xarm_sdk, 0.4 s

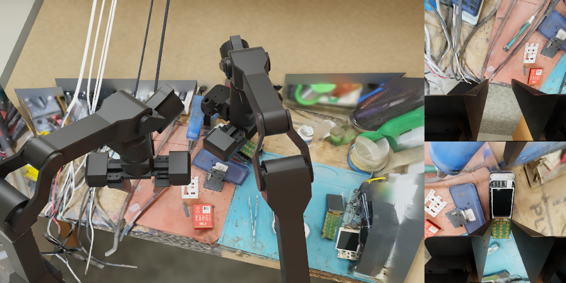R 419 -68 39, -1 0 -100, 88 -48 0, 31. L 251 98 86, 2 0 -100, 20 -98 1, 41. Camera -366 -146 1219, 55 10 -83, 18 -98 0
right.set_servo_cartesian([418.8, -67.6, 39.3, -179.8, 0.3, 61.1])
right.set_gripper_position(303)
left.set_servo_cartesian([250.5, 98.4, 86.0, 179.7, -1.1, 11.4])
left.set_gripper_position(408)

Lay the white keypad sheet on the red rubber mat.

right.set_servo_cartesian([418.8, -67.6, 37.1, -179.8, 0.3, 61.1])
right.set_gripper_position(434)
left.set_servo_cartesian([250.7, 98.4, 86.2, 179.7, -1.2, 11.4])
left.set_gripper_position(410)
